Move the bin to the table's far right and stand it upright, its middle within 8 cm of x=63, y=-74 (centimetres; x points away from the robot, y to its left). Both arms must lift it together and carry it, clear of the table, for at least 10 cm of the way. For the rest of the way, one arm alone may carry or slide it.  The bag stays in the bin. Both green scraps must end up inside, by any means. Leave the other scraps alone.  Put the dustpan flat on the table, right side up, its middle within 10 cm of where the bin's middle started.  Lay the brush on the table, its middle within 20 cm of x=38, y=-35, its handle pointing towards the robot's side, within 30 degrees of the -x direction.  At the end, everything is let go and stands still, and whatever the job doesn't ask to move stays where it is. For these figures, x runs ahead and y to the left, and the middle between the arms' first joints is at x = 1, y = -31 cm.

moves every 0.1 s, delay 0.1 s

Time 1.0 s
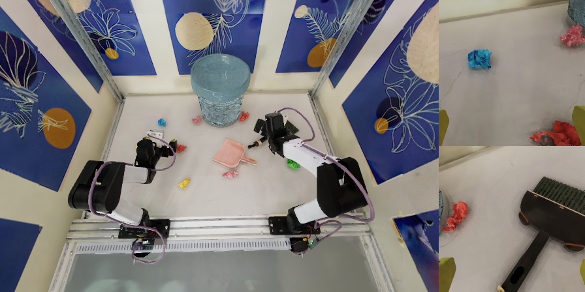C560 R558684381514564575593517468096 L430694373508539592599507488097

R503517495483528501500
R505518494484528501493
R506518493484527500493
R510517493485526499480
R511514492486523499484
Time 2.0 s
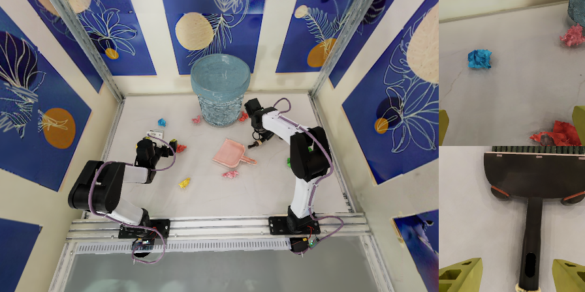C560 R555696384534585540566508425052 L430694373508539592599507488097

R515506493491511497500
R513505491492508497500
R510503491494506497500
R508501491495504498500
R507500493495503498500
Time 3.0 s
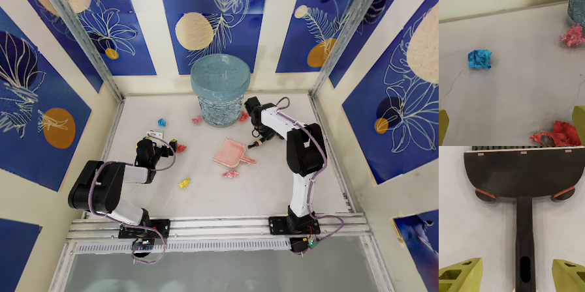C560 R557697384537587532559505419052 L430694373508539592599507488097

R508500494496502497500
R508500494496502497500
R508500494496502497500
R508500494496502497500
R507500495496502497500
R505500496497501498500
R503500497
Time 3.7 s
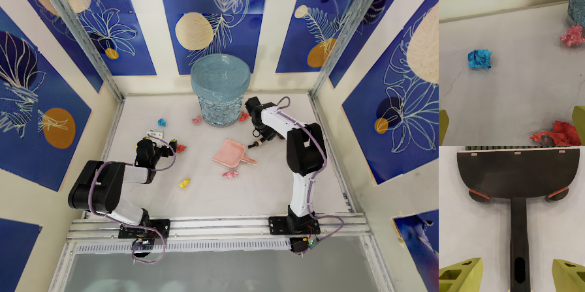C560 R558697383538588529558502418052 L430694373508539592599507488097

R503500498
R502500499
R502500499
R502500499
R502500499
R502500499
R502500499
R502500499
R502500499
R502500500
hold
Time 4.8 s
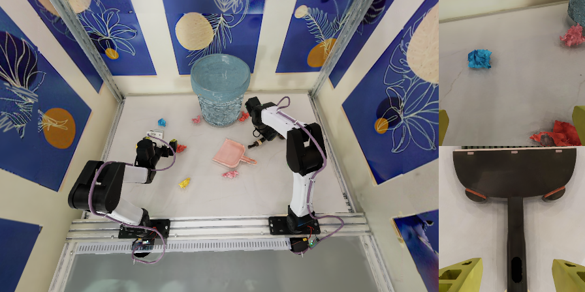C560 R558698382539588528558500418052 L430694373508539592599507488097

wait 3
R504513502501499499500
R507527503501498499500
R510536505501497499495
R511539508501497499495
R510533513502497500500
R508527515503497500500
R505522513503497500500
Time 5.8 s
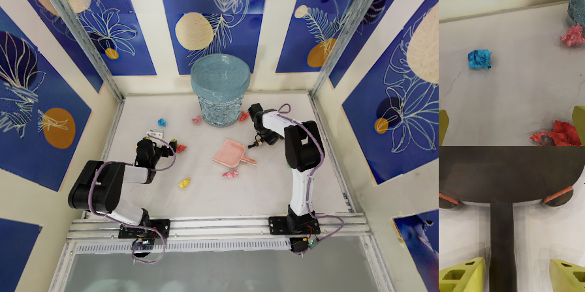C560 R563709383540588525557497418047 L430694373508539592599507488097

R504519509503497500500
R501514505502497501460
R501514501500497500460
R501514498499497500472
R501513495498498500479
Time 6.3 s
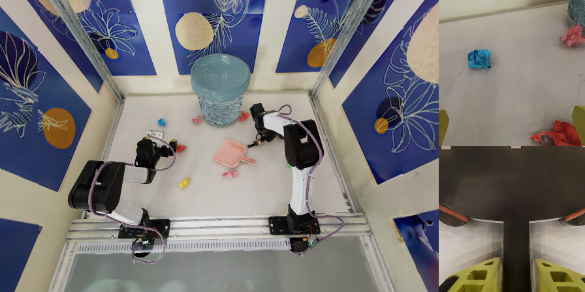C560 R564711387540587530558501419022 L430694373508539592599507488097

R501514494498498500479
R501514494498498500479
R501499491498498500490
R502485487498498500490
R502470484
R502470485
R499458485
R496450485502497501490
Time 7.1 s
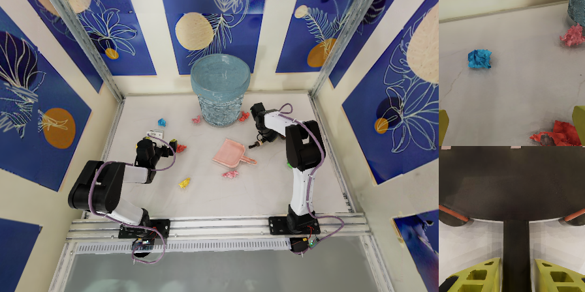C560 R565708384541587527558498419022 L430694373508539592599507488097

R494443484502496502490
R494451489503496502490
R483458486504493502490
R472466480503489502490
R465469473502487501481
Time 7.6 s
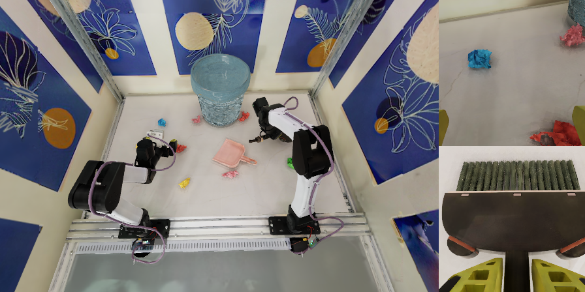C560 R564695380540587528560498420010 L430694373508539592599507488097

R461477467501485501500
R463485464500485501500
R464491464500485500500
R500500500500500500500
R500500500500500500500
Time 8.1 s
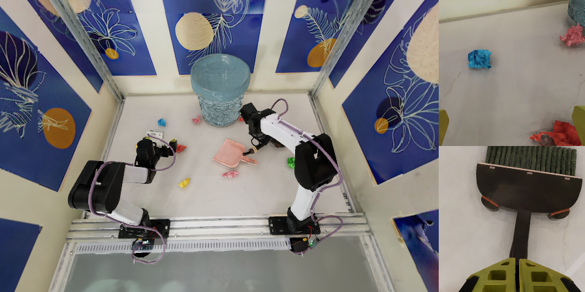C560 R550690370534587535573499432000 L430694373508539592599507488097

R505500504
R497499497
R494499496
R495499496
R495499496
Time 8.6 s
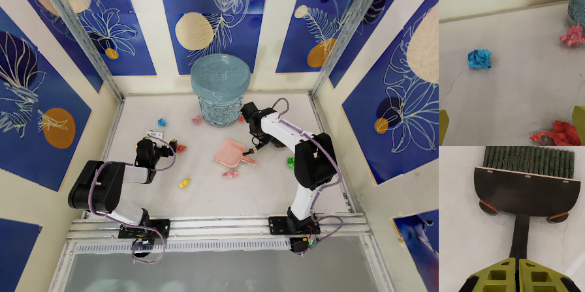C560 R552690371535587534571499430000 L430694373508539592599507488097

R495499497500498500540
R495499497500498500540
R495499497500498500537
R495499497501498500513
R495499497501498500507
R496499497
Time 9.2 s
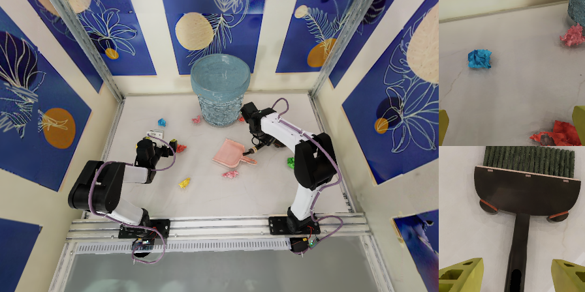C560 R552690371535587534571498430051 L430694373508539592599507488097

R498499498
R498499498
R498514493497504506487
R498528488493509511487
R500540488492510512504
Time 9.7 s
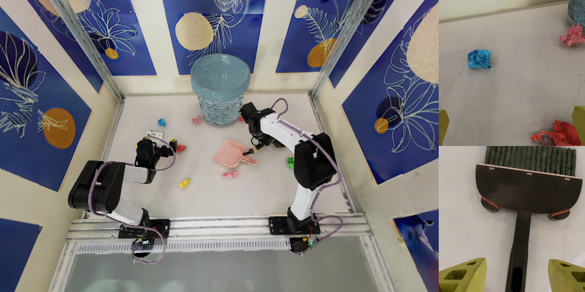C560 R551691370534588533571499429042 L430694373508539592599507488097

R501544492493509511511
R501538497495507509506
R499530504499504508500
R498524507501502507500
R499523507501501506500
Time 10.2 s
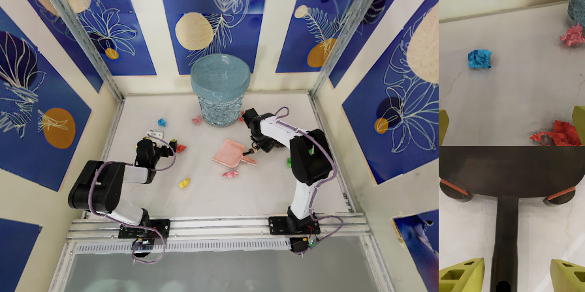C560 R553702367531592523565497424049 L430694373508539592599507488097

R499521505501501505500
R499519505501500504500
R498515504500500504500
R499514504500500504500
R500515503500500503500
